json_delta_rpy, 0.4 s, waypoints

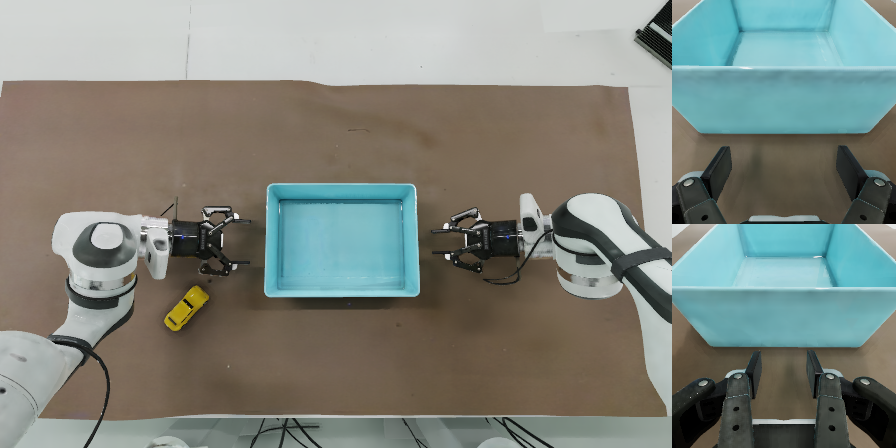R 535 -225 59, -1 87 -50, 100 1 0, 44. L 532 191 49, 1 -87 -50, -100 -1 0, 87. Camera 454 4 867, 15 -1 -99, 1 -100 1

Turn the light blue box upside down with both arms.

{"right": {"position": {"x": 1.9, "y": 26.5, "z": -2.8}, "rotation": {"roll": 0.0, "pitch": 0.2, "yaw": 0.0}, "grip": 0.49}, "left": {"position": {"x": 0.6, "y": -26.0, "z": 0.0}, "rotation": {"roll": 0.1, "pitch": 0.0, "yaw": 0.1}}}
